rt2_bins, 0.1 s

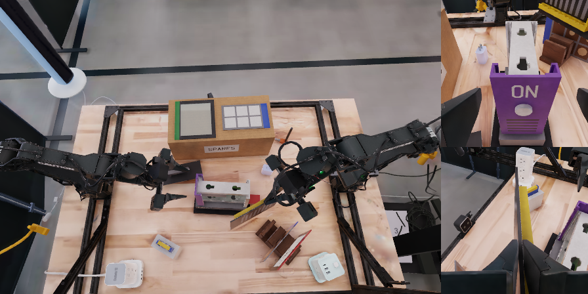R -121 -123 297, -37 74 -56, 90 44 -1, 3. L -33 122 199, -7 -90 -43, -100 8 0, 79. Camera -291 9 1034, 41 -1 -91, -3 -100 -1

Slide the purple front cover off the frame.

0 122 118 116 128 129 139 255 128 128 128 128 128 128 1
